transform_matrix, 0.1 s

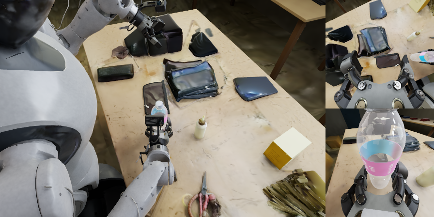R 337 82 110, 34 93 -11, 94 -35 0, 69. L 440 334 327, 70 -25 -67, -37 -93 -4, 110. Camera 173 -413 831, 22 59 -78, 94 -34 0
right matrix: 0.035 0.938 0.345 0.337 0.109 -0.346 0.932 0.082 0.993 0.005 -0.114 0.110; gripper: 0.069
left matrix: 0.614 -0.371 0.697 0.440 -0.275 -0.928 -0.252 0.334 0.740 -0.037 -0.671 0.327; gripper: 0.110

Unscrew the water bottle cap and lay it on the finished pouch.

right matrix: 0.030 0.937 0.348 0.339 0.100 -0.350 0.932 0.103 0.995 0.007 -0.104 0.133; gripper: 0.050
left matrix: 0.670 -0.449 0.591 0.426 -0.389 -0.891 -0.235 0.333 0.632 -0.072 -0.772 0.326; gripper: 0.096
